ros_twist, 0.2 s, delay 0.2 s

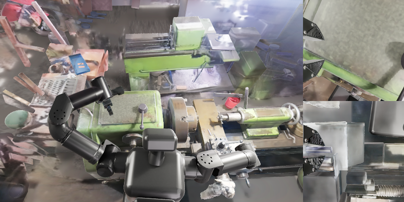R 165 -425 -328, 21 3 -98, 97 14 21, 18. L 385 337 117, 0 0 -100, -84 -55 0, 39. Camera -200 23 1154, 56 2 -83, 7 -100 2

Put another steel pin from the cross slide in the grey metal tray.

right_twist: {linear: {x: 0.100, y: 0.085, z: 0.138}, angular: {x: 0.02, y: -0.07, z: -0.33}}
right_gripper: {position: 0.029}
left_twist: {linear: {x: 0.000, y: 0.000, z: 0.000}, angular: {x: 0.00, y: 0.00, z: 0.00}}
left_gripper: {position: 0.040}
